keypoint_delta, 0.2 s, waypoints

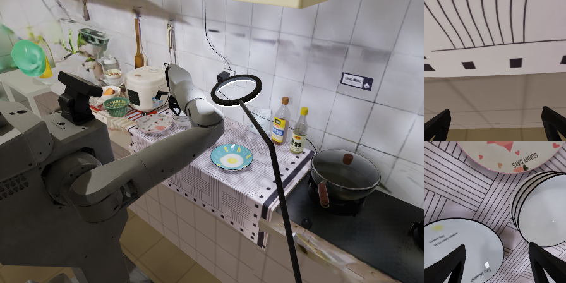R -171 692 1294, 2 99 17, 14 -17 98, 62. L -416 1055 1207, 49 48 72, 76 16 -63, 89. Base. Camera 838, 0 56 83, 100 0 0

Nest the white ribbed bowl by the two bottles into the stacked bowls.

done
